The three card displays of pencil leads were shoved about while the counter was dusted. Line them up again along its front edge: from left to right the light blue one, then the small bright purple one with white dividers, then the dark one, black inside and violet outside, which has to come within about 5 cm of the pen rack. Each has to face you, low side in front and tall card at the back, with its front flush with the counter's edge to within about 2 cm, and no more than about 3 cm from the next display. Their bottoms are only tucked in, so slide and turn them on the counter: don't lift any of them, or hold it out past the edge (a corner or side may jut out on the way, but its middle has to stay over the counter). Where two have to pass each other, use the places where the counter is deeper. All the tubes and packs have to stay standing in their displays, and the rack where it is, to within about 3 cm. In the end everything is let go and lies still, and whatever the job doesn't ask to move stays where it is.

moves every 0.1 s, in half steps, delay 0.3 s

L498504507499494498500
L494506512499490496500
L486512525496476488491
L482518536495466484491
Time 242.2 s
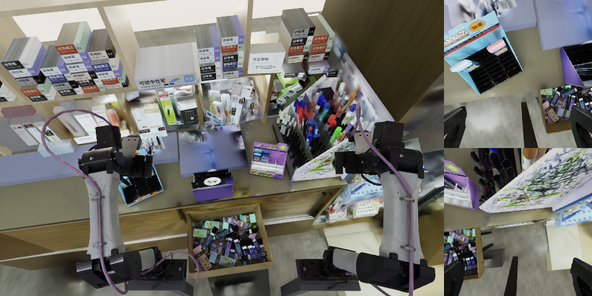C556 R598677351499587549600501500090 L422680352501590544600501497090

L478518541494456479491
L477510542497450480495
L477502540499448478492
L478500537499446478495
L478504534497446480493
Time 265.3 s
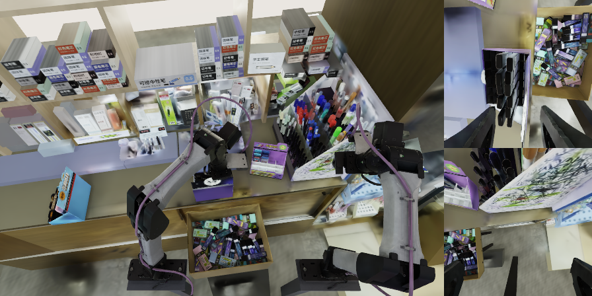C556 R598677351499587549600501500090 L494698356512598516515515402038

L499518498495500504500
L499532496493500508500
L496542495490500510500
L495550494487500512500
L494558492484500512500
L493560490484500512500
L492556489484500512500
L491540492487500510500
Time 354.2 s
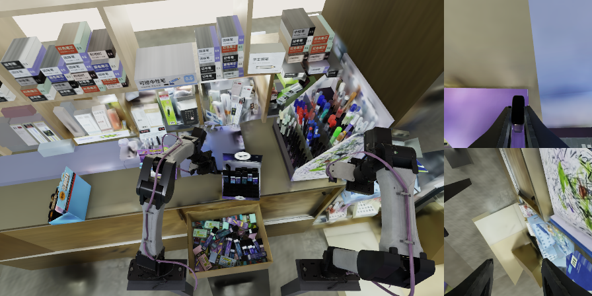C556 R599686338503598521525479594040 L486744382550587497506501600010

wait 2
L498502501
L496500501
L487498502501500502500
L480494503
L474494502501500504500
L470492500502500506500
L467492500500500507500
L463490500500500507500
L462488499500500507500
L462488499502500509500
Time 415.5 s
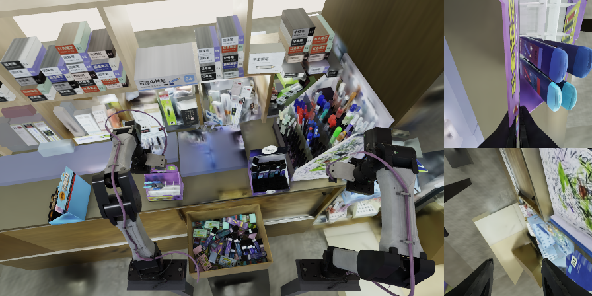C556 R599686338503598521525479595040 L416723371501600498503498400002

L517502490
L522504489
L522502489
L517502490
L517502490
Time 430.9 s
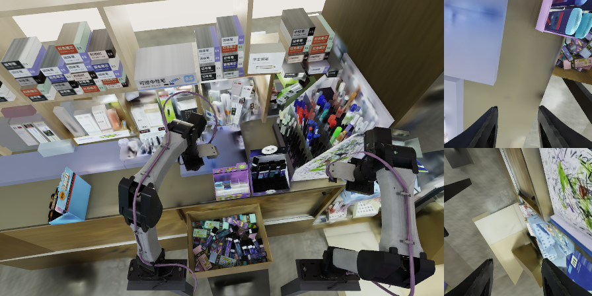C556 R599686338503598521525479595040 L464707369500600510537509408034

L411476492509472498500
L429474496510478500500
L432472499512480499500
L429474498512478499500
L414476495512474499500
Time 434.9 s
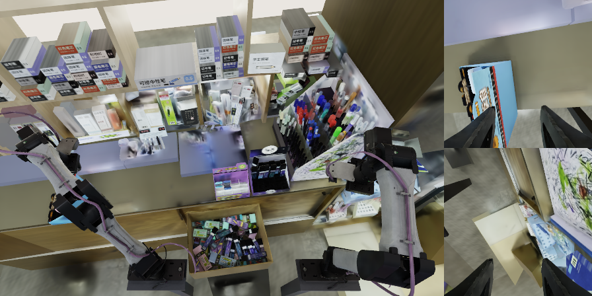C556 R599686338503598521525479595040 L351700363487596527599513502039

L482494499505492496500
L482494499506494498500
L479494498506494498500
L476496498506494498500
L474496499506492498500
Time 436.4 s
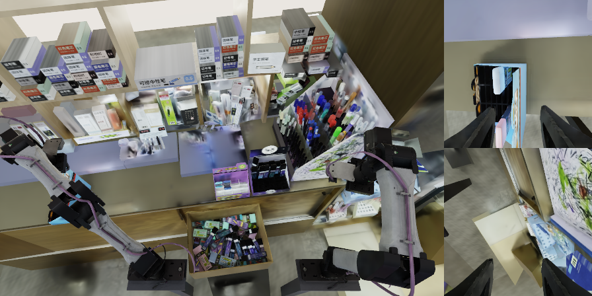C556 R599686338503598521525479595040 L341700363486595529599510513039

hold
L498508501499500498500
L498516501
L499534498494500495500
L499548498491500492500
L499562498489500488500
L500570497488500487500
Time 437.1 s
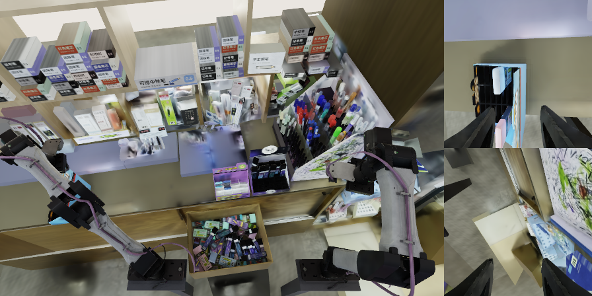C556 R599686338503598521525479595040 L340700363487595529599509514039

L502564496488500487500
L502552496490500490496
L502542496490500493500
L504532495491500494500
L504530495492502496500
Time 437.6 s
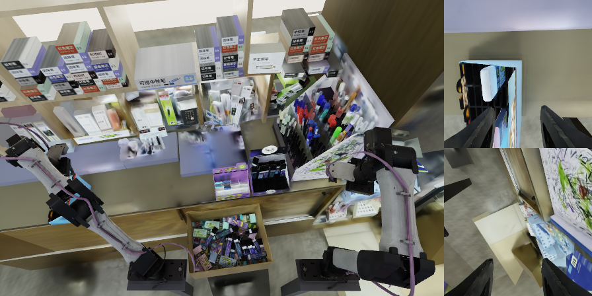C556 R599686338503598521525479595040 L340710363494597524599503513038

L504526495492502496500
L504526492492502496495
L504530492492502496495
L505530494492502496495
L505524494492502496495
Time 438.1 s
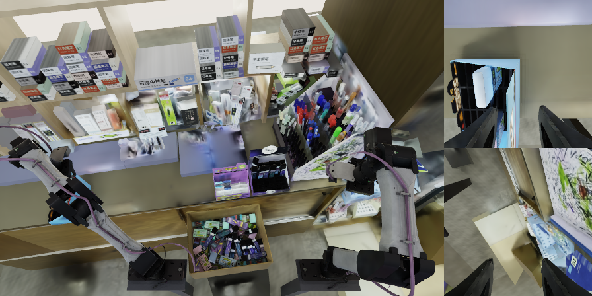C556 R599686338503598521525479595040 L340714363497598522599500513035

L502520496493502498495
L502514496494502499495
L499508496496502501495
L499504496497502502495
L500504497497502502495
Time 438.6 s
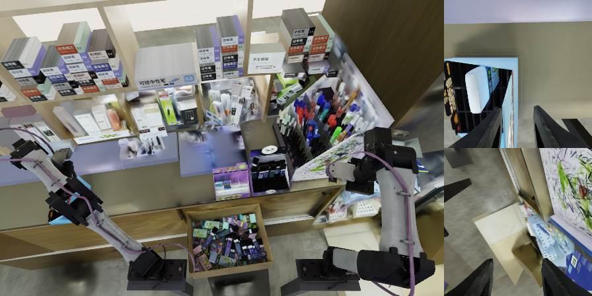C556 R599686338503598521525479595040 L340718363499598520599498513026

L500504497496502501495
L502504496497502500495
L502504496497502500495
L502502499498502501495
L502502499500502500495
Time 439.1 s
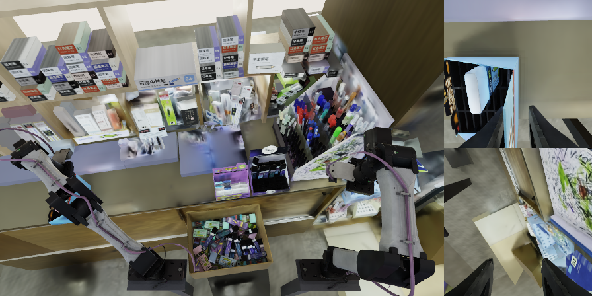C556 R599686338503598521525479595040 L340718363499598519599499513017

L502502499499500498495
L500498500500500500495
L501498502500500500495
hold
hold
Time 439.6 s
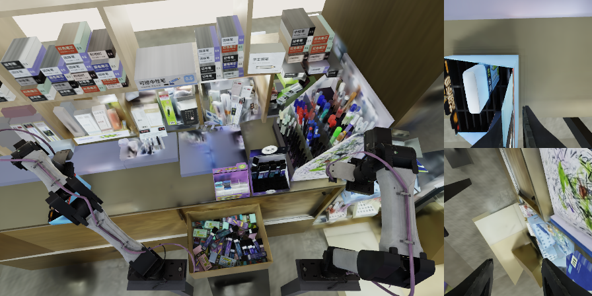C556 R599686338503598521525479595040 L340719362499598518599499513006

hold
hold
hold
hold
hold
hold
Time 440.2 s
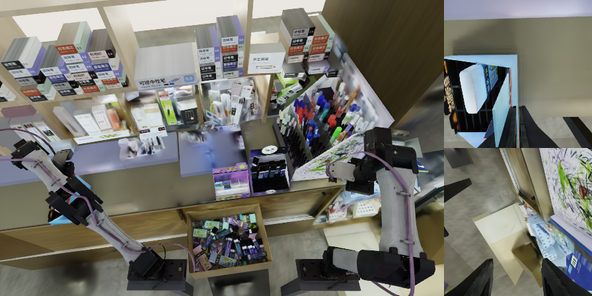C556 R599686338503598521525479595040 L340719362499598518599499513002

L500498503501500502500
L498496504502500503500
L502498506504498505500
L505500504
L518500507504498505500
L529500508504496502500
L548500511504496502500
L564498515506494498500
L580500520506492495500
L594498522507490490500
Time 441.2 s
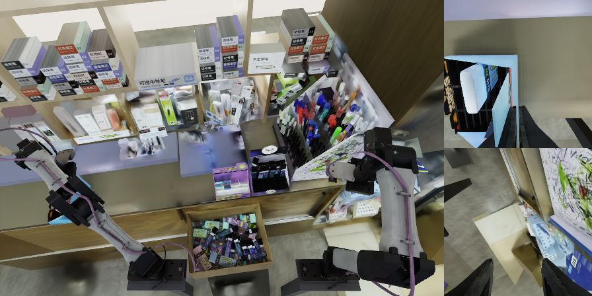C556 R599686338503598521525479595040 L342719362495598517599503512002

L603498520505490486500
L609500519504490485500
L608500517504490485500
L608500514504488485500
L607500513502488486500
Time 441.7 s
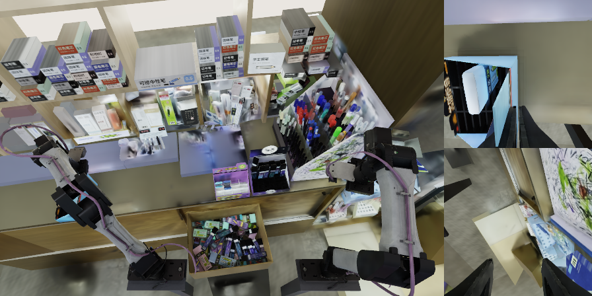C556 R599686338503598521525479595040 L352719365490598518599507514002

L607502513502486486500
L606502511502484486500
L603502510500482487500
L602504509499478486500
L602504509499476486500
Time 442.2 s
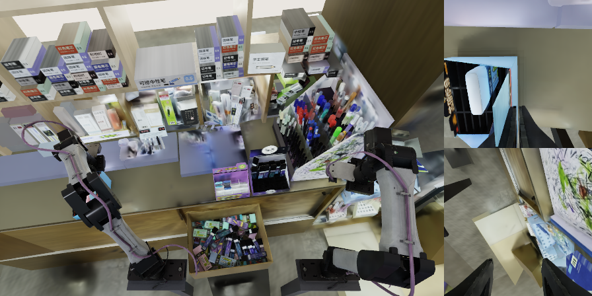C556 R599686338503598521525479595040 L368719370490598518598507519002

L600504507499476486500
L602504509499474486500
L600504507499470486500
L598504507498466487500
L598504504498464487500
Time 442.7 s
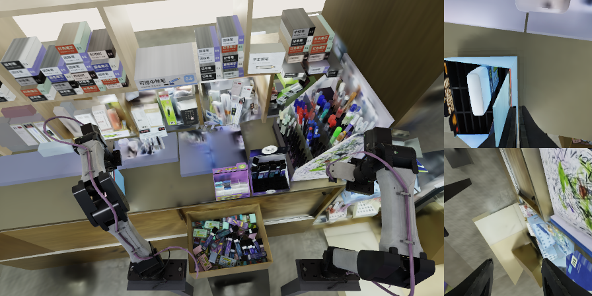C556 R599686338503598521525479595040 L382719374488598517596507529002

L597506502498460487500
L593508498498454487500
L591506494498450487500
L587506492496446488500
L584506489497442490500
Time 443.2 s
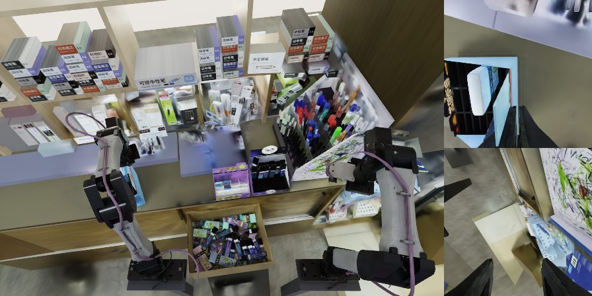C556 R599686338503598521525479595040 L398718379486598516590505544002

L579506488496440491500
L575506486494440492500
L567508482495438494500
L563506478495440494500
L560506473495440494500
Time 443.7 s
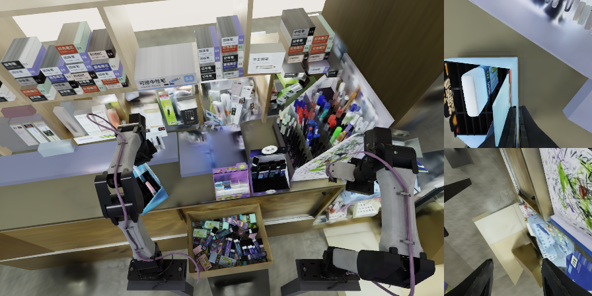C556 R599686338503598521525479595040 L414718381485598514574502567002

L557506472494438495500
L555506466494438495500
L552508463494438495500
L552508459494440495500
L550506457491440494500
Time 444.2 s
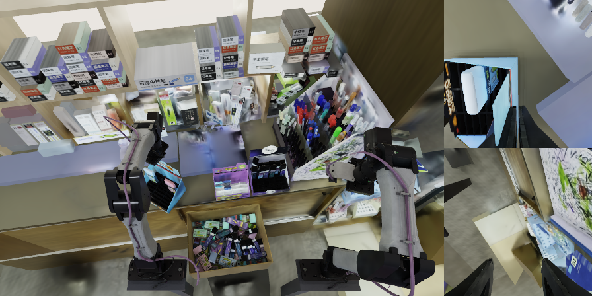C556 R599686338503598521525479595040 L425718382482598510549500587002

L553506460491440494500
L552506463489440496500
L538506467489454496500
L536506471492458496500
L532506473492462496500
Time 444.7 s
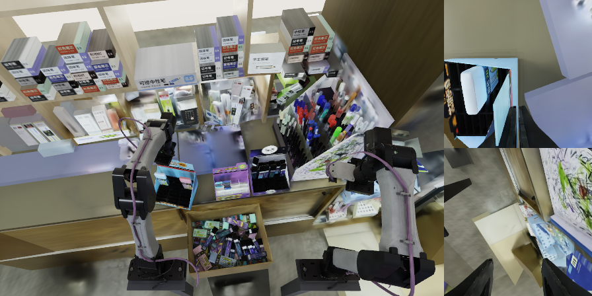C556 R599686338503598521525479595040 L434718379480598505519499598002

L533506478492466496500
L534506482493474498500
L530506483493478498500
L529506486493482498500
L526508485493484498500
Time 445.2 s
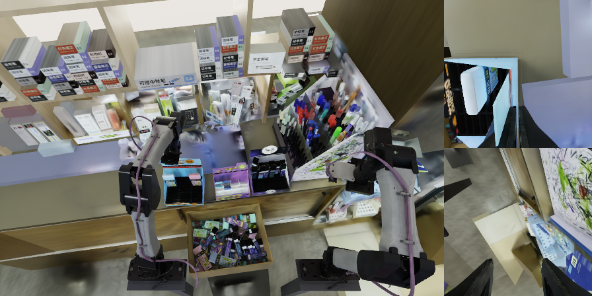C556 R599686338503598521525479595040 L440718378480598501497499600002

L525508486494488499500
L525508486494492499500
L520508487494494499500
L516508488494496499500
L512508486493496498500
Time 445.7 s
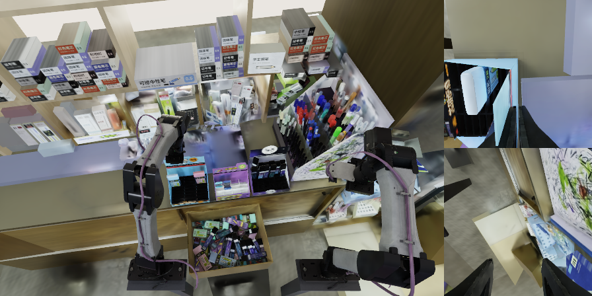C556 R599686338503598521525479595040 L443718379479598499490498599002

L509508486493496498500
L509508486493496498500
L509508486494496499500
L510508487494496499500
L509508488
L504508489
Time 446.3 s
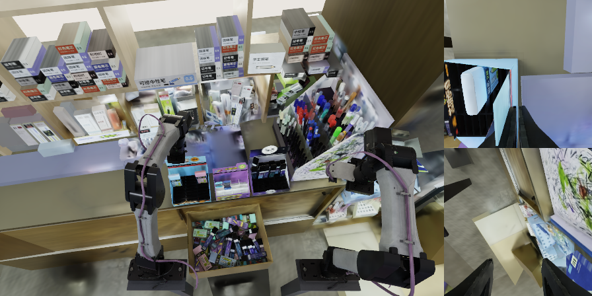C556 R599686338503598521525479595040 L445718379479598499489498599002

L504508492
L502508493
L502508493
L502508493
L502508493496502498529
L502508493496502498529
L496504495497502500518
L485488504
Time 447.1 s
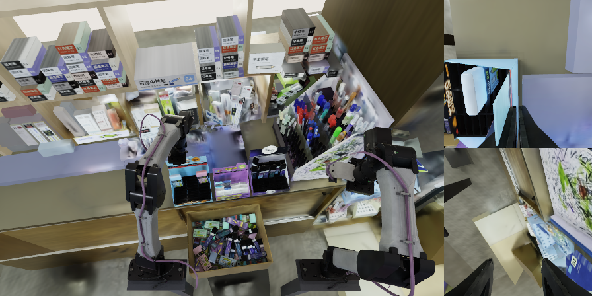C556 R599686338503598521525479595040 L446719378480598498486499599007

L483482508506500505500
L483482508506500505500
L483474508509500506511
L485466506512500503511
L490442507518502501506
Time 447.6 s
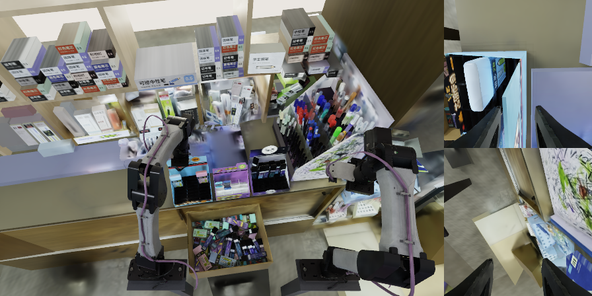C556 R599686338503598521525479595040 L448722376483598494488504599029

L495418506526502498500
L496406508530502497500
L496404508530502497500
L495414504524502499500
L496426498516502501500
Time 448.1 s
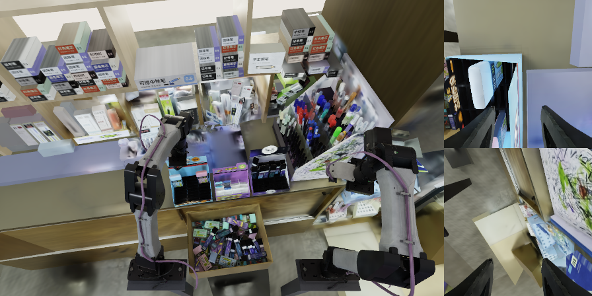C556 R599686338503598521525479595040 L447716377482598500488498599040

L492424473511502502500
L490416450511502502500
L486414425511502502500
L484416412511502502500
L488446427506502501500
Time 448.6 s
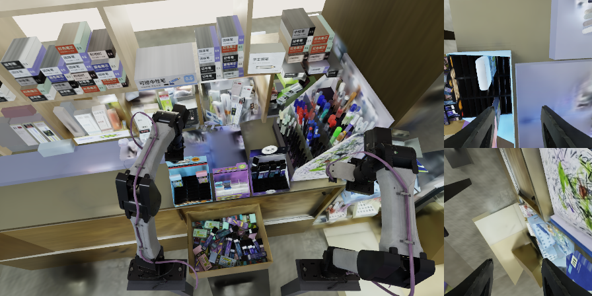C556 R599686338503598521525479595040 L446703376484598510488488599040

L494474452
L498494474
L500500480501500502500
L501494482
L500488487506500501500
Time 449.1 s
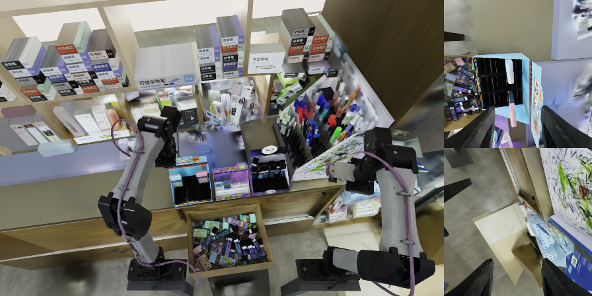C556 R599686338503598521525479595040 L444691363484597516489482598040

L501486494508500501500
L502490499506498501500
L502492499
L502492499
L502492499
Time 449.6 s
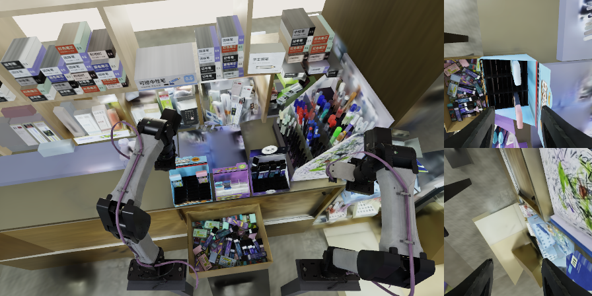C556 R599686338503598521525479595040 L444691361484598515490484598040

L500492500
L500492500
L498496501
hold
hold
hold
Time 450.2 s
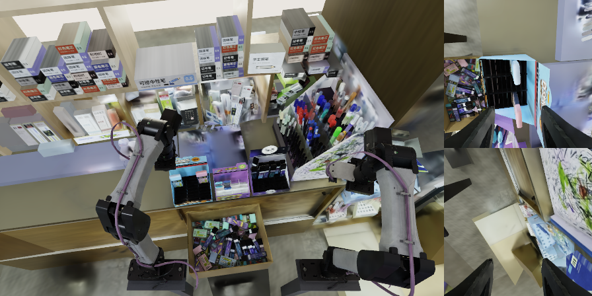C556 R599686338503598521525479595040 L444690361483597516489482598040

hold
hold
hold
hold
hold
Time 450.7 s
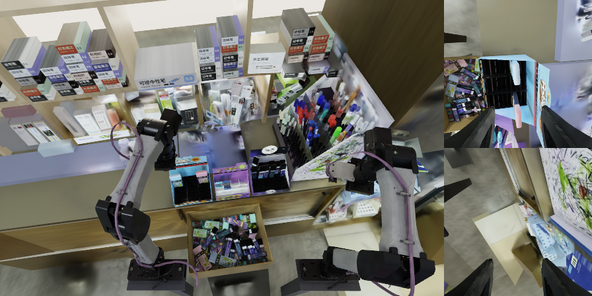C556 R599686338503598521525479595040 L444690360483597516489482598040

hold
hold
hold
hold
hold
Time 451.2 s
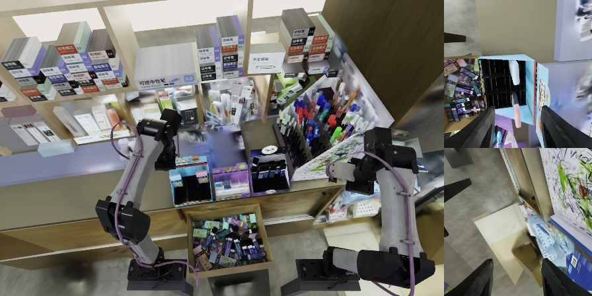C556 R599686338503598521525479595040 L444690361483597517489482598040

done
